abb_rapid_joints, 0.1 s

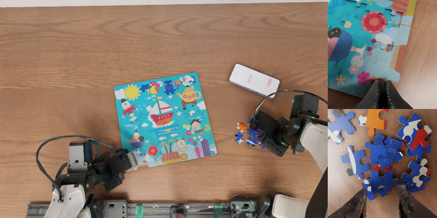R joints -16 85 34 -34 -9 -68, 222 -289 28, 14 11 -98, 79 -62 4, 34. L joints 2 55 4 -21 38 61, 138 157 20, 28 -60 -75, -90 -43 1, 0. Camera 27 30 890, 33 1 -95, 0 -100 -2
T_ROB_R: MoveAbsJ [-15.8,84.9,34.4,-33.6,-8.5,-68.3], vmax, fine, tool0;
T_ROB_R: g_MoveTo 34.1;
T_ROB_L: MoveAbsJ [2.2,54.8,4.4,-21.5,38.2,60.9], vmax, fine, tool0;
T_ROB_L: g_MoveTo 0.0;

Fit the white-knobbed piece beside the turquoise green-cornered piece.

T_ROB_R: MoveAbsJ [-16.1,83.3,33.0,-33.2,-9.0,-68.0], vmax, fine, tool0;
T_ROB_R: g_MoveTo 35.0;
T_ROB_L: MoveAbsJ [2.3,54.8,3.5,-22.8,35.6,61.6], vmax, fine, tool0;
